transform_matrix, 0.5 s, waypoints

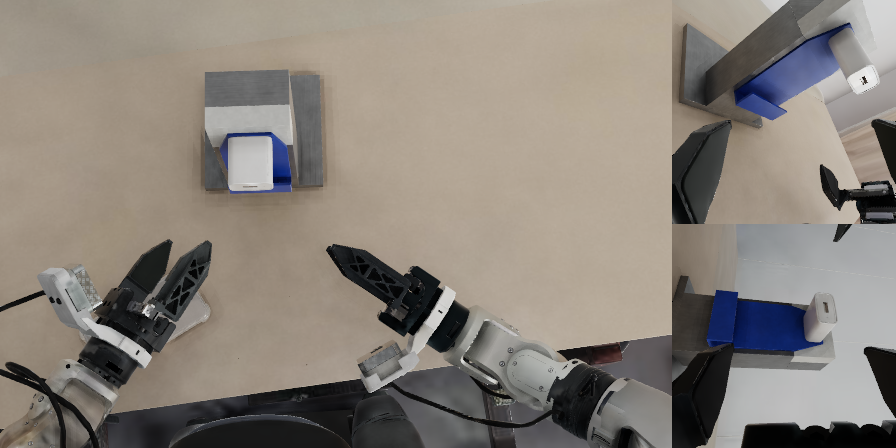R 254 -50 122, 59 80 11, -19 1 98, 80. L 264 97 131, 83 -54 -14, -22 -56 80, 80. Camera 81 -36 935, 24 -1 -97, -6 -100 0
right matrix: -0.783 -0.190 0.593 0.254 0.602 0.009 0.798 -0.050 -0.157 0.982 0.108 0.122; gripper: 0.080
left matrix: 0.509 -0.224 0.831 0.264 0.631 -0.560 -0.537 0.097 0.585 0.798 -0.143 0.131; gripper: 0.080

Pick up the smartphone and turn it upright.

right matrix: -0.783 -0.190 0.592 0.254 0.602 0.007 0.799 -0.050 -0.156 0.982 0.108 0.122
left matrix: 0.524 -0.496 0.692 0.236 0.074 -0.783 -0.617 0.142 0.848 0.375 -0.374 0.093; gripper: 0.081
